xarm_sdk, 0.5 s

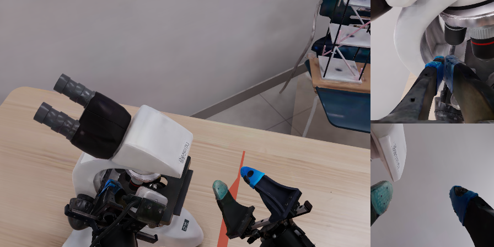R 328 -2 289, 38 77 52, -4 -54 84, 56. L 313 192 227, 91 41 -11, 22 -69 -69, 0. Camera -4 -9 798, 63 15 -76, 23 -97 0
right.set_servo_cartesian([327.8, -2.3, 289.0, 58.3, -10.0, 159.9])
right.set_gripper_position(517)
left.set_servo_cartesian([313.5, 191.8, 226.9, -99.1, -45.6, -59.4])
left.set_gripper_position(0)

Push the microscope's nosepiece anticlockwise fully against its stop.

right.set_servo_cartesian([322.0, 2.2, 270.4, 61.7, -11.9, 160.8])
right.set_gripper_position(528)
left.set_servo_cartesian([285.9, 188.9, 241.4, -99.7, -45.4, -59.2])
left.set_gripper_position(245)
